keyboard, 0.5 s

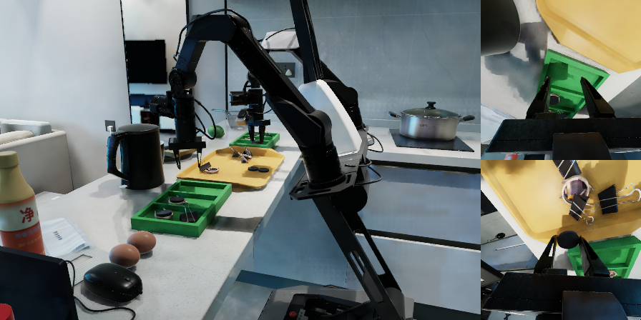R 68 317 1372, 5 100 -8, -76 9 64, 38. L -150 304 982, 2 99 13, 99 -3 12, 50. Camera 389, 0 28 96, 100 0 0

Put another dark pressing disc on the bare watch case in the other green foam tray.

R> a6 r4 w60 i3 l1 x11 L> d7 f2 w45 i5 q5 l2 z5
